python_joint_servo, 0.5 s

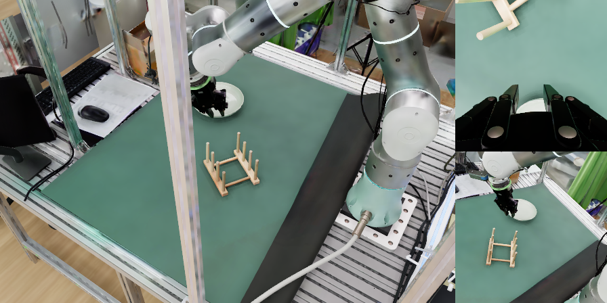R joints 13 -28 10 103 -21 24 -85, 560 24 136, -14 -33 -93, 85 45 -29, 27. Camera -54 900 1121, 37 -57 -74, -83 -55 1
arm.servo_j([0.235, -0.484, 0.173, 1.798, -0.368, 0.411, -1.492])
arm.gripper.move(0.027)

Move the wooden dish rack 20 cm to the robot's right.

arm.servo_j([0.146, -0.121, 0.228, 2.213, -0.070, 0.709, -1.034])
